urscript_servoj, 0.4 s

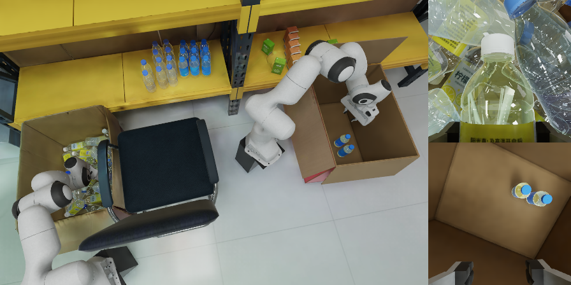R joints -83 42 -30 -111 24 134 14, -227 -1060 413, 2 20 -98, -99 12 0, 47. L joints -16 80 -1 -86 5 166 89, 561 359 132, 0 0 -100, -91 -42 0, 54. Camera -223 -28 1734, 26 -22 -94, -63 -77 0
servoj([-1.4542, 0.7396, -0.5192, -1.9349, 0.4197, 2.3464, 0.2483]) # right
rq_move(101) # right
servoj([-0.2727, 1.4002, -0.0219, -1.4956, 0.0890, 2.8949, 1.5569]) # left
rq_move(78) # left

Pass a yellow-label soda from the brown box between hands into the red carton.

servoj([-1.4149, 0.6318, -0.5247, -2.0432, 0.3815, 2.3185, 0.1929]) # right
rq_move(98) # right
servoj([-0.2879, 1.2995, -0.0256, -1.5642, 0.0869, 2.8609, 1.5413]) # left
rq_move(210) # left
